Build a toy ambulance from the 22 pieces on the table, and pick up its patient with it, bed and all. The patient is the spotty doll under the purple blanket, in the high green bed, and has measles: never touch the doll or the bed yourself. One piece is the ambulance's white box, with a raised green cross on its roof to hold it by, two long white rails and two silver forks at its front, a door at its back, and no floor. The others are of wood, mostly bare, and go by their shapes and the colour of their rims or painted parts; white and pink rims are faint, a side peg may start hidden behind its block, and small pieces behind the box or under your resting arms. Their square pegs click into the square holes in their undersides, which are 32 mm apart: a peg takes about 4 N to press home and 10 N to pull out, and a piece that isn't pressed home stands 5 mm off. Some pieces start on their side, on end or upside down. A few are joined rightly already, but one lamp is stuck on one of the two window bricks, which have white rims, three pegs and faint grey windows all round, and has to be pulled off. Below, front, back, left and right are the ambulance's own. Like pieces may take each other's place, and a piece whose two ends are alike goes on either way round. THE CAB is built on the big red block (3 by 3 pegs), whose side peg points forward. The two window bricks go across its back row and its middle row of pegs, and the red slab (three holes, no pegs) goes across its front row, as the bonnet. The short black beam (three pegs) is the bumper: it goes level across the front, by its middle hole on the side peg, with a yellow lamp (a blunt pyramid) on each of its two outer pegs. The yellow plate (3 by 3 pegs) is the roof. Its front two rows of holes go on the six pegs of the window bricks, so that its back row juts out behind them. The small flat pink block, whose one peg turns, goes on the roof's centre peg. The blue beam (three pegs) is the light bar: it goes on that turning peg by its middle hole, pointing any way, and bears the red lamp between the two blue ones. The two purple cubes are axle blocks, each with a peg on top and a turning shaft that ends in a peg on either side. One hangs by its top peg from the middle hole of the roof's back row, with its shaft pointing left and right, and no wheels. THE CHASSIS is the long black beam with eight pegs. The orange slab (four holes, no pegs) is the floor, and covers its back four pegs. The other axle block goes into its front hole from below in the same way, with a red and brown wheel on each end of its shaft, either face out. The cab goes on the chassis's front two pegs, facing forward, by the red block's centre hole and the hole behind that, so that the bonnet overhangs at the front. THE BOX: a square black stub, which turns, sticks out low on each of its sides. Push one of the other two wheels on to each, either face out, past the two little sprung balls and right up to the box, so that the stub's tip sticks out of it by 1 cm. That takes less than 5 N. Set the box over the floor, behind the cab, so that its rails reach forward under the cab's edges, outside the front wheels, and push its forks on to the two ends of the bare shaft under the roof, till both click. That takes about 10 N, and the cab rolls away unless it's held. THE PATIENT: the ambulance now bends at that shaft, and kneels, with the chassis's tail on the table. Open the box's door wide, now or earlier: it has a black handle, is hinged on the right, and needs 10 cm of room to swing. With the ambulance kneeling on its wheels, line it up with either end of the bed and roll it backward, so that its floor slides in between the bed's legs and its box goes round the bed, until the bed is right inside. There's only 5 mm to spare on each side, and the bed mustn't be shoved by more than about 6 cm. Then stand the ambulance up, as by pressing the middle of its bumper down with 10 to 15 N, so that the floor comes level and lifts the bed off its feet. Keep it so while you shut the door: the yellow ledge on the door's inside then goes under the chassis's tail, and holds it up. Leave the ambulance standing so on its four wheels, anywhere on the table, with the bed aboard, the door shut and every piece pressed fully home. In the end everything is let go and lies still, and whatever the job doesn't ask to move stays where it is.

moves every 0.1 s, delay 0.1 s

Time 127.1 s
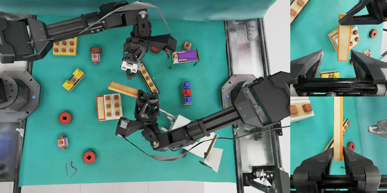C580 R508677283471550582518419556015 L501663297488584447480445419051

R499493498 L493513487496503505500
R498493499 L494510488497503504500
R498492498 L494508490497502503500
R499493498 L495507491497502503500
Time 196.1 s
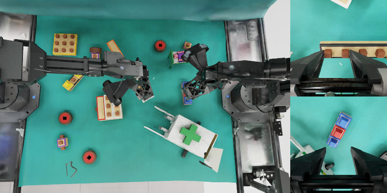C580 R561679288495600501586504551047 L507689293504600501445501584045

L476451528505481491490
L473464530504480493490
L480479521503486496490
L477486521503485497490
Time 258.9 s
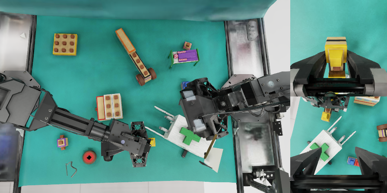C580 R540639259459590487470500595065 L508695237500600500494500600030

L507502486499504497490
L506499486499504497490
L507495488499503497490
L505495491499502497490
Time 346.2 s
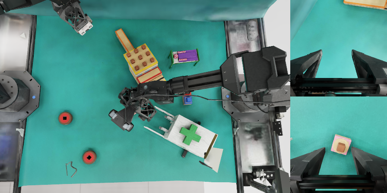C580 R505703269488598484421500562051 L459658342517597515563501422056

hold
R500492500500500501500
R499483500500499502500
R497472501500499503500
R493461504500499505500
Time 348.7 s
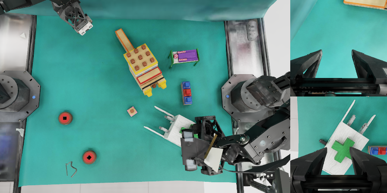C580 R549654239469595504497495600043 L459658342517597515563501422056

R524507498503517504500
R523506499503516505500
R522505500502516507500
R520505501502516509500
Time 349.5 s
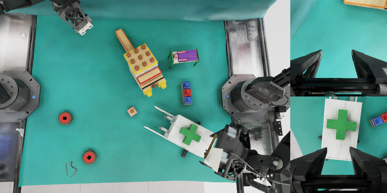C580 R565658238460589520540498592043 L459658342517597515563501422056

R497511506502504505500
R495509504501503504500
R496509503502502503500
R497507502502501502500
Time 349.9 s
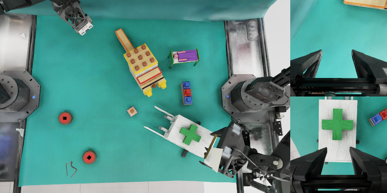C580 R565661240457588521545500589043 L459658342517597515563501422056

R496507501
R495508502
R494508503
R494505503
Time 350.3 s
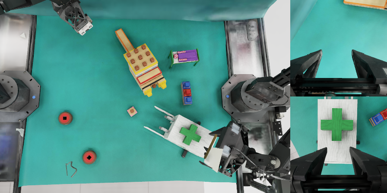C580 R565663240457588521545500590043 L459658342517597515563501422056

R495503503
R495502502
R495502502
R496501502
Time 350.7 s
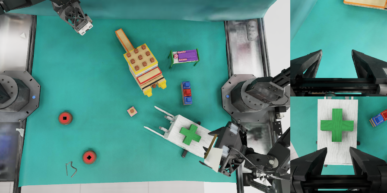C580 R564664240456587522545499589043 L459658342517597515563501422056

R498500501
hold
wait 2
R496502499499501501500 L496500486500502500500
R492506499 L492500471499504499500
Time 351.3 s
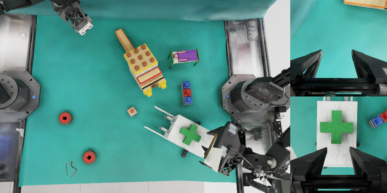C580 R563664241456587523545499589043 L458658342517597515563501422056

R493506499 L492499471499504499500
R495506500 L491503468499504500500
R497506501 L488507464499503500500
R497507502 L486509461499504500500
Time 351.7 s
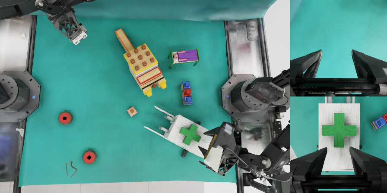C580 R561666240456587523545500589043 L455658333518597514560500420056

R496509503 L485511460498505501510
R496510503 L485513462498505501510
R496511504 L484515461498505502506
R496510504 L487516459498506502500
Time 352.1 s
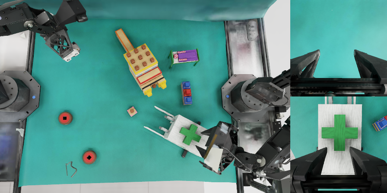C580 R559669241456587523545500589043 L449662318519598511555499417065

R497509503 L489518459497508502500
R498508503 L492519460497508502500
R499507502 L493520460497508503500
R499506502 L493520459497509504500
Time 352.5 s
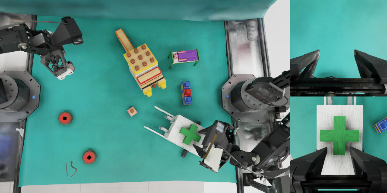C580 R558672242456587523545500589043 L446667305518598507548497412065

R499505502 L494520458497509504500
R500503501 L491520459498509504500
R501502501 L488521460498510504500
L486520462498510504500
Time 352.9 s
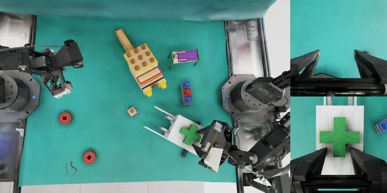C580 R558672242456587523545500589043 L444672290516599502538496408065

R501501502 L484521463498510505500
R501501502 L482522463499510506500
L481523463499510506500
L486517476500507505500
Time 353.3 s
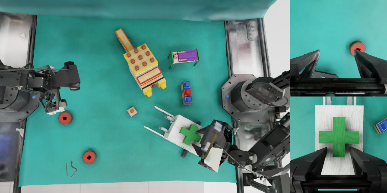C580 R558673242456587523546500589043 L440677279513599499529496404065

L489518476501507506500
L491520474501508507500
L491521470501510507500
L492518478501507506500
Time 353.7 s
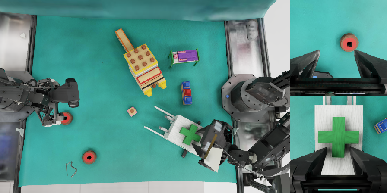C580 R558673242456587523546499589043 L437683268508600498518497402065

R501500499500501500460 L493518485501504505500
R500500499500501500460 L494519490501503505500
R500500499500500500471 L494520491501502505500
R500500500500500500479 L494518493501502504500
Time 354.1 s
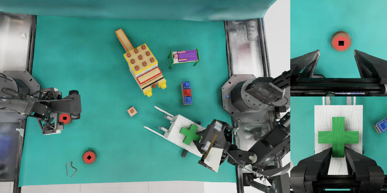C580 R558673242456587523546500589022 L436687264505600498514497401065

R500500500500500500479 L494516494501502504500
R500499499500500500479 L494513495501502503500
L494513496501501504500
L493513498502501503500
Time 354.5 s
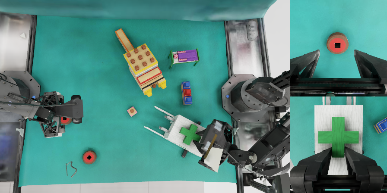C580 R558673242456587523546500589022 L436691262504600498512498401065

L494513499501500503500
L494512500501500503500
L494510501501500503500
L494507501501501503500
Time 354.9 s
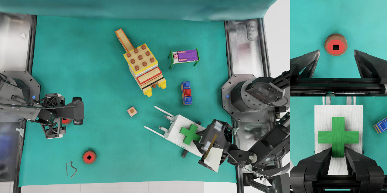C580 R558673242456587523546500589022 L436693261503600498512498401065

L494505501501501503500
L494506502501500503500
L494505501
L495504501
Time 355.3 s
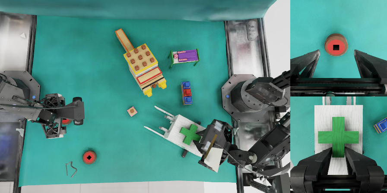C580 R558673242456587523546500589022 L436694261502600499512498401065

L497502501
L498502501
hold
hold
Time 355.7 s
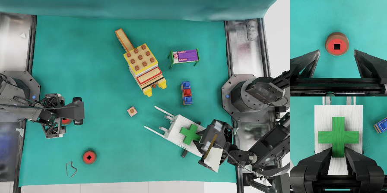C580 R558673242456587523546500589022 L435694262501600499512499401065

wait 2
R497485496498500501490 L499508500501502500500
R495472493496500503490 L498515500501503500500
R494471493495500504490 L499513500
R491464495493501506490 L500512500
R488460498491503508490 L500513500
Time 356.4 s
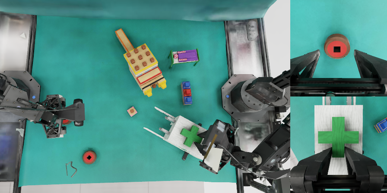C580 R557667241456587521547503588022 L434698261501600500510500400065

R489466499492503507490 L500510500
R486465502491504509490 L500509500
R482461503489506510490 L501508500
R482461504490506511490 L500507501
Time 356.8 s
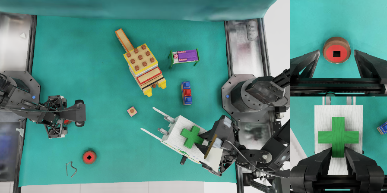C580 R554656240450585515551515585022 L434702261501600500510500400065

R474465507491510511490 L500506501
R467469509492513511490 L501505500
R471476509494511509490 L500504501
R468481512496511508490
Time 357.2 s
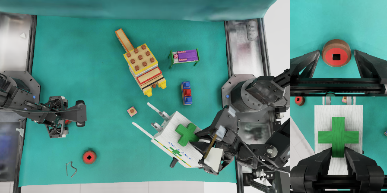C580 R546647243444581515560527575022 L434704261501600500510500400065

R464484513496513508490
R465485513496512507490
R464485517497513508490
R463485518497514508490
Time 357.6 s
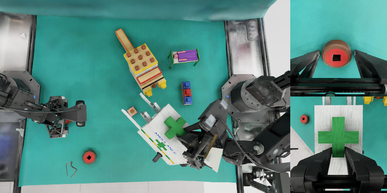C580 R536645247442579521569534564022 L434704261501600500509500400065

R466486517497512508490
R465484522497513509490
R464482524496513509490
R467482523497512509490
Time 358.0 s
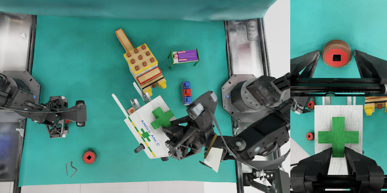C580 R526643252441577526575540552022 L434704261501600500509500400065

R468478525497512510490 L500500500501500500460
R469475526497512511490 L501500500501500500460
R475476521497509510490 L500500500500500500460
R487487515500505505490 L499500499500500500460
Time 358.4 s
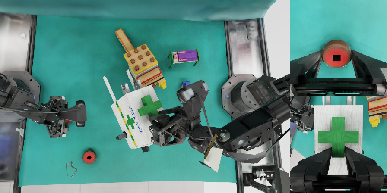C580 R515638261440573533579549537022 L434704262501600500509500400050

R497497509502501502490 L500499500500499500460
R500499503 L500499499500500500460
R500496504
R500496503
